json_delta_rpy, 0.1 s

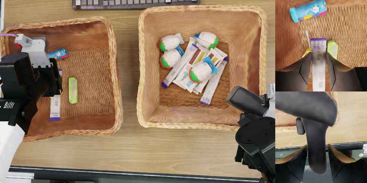R 205 -192 236, 40 -3 -92, -7 -100 0, 40. L 344 319 79, 50 3 -87, 4 -100 -1, 29. Camera 286 -11 855, 3 11 -99, 2 -99 -11

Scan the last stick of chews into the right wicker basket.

{"right": {"grip": 0.00}, "left": {"position": {"x": 0.7, "y": -0.2, "z": 0.9}, "grip": 0.30}}
